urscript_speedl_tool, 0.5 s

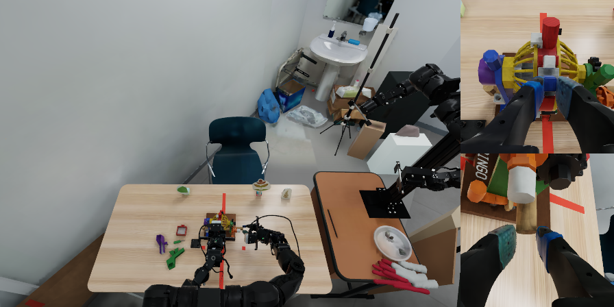R 62 1171 426, -75 49 44, 3 -64 77, 15. L -63 1083 406, 4 53 85, 100 -2 -3, 10. Camera 1273, -1 78 62, 100 1 0

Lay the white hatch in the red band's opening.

speedl(in_tool([0.000, 0.000, 0.000, 0.00, 0.00, 0.00]), a=5) # right
rq_move(255) # right
speedl(in_tool([-0.003, 0.001, 0.006, 0.00, -0.02, -0.01]), a=5) # left
rq_move(255) # left
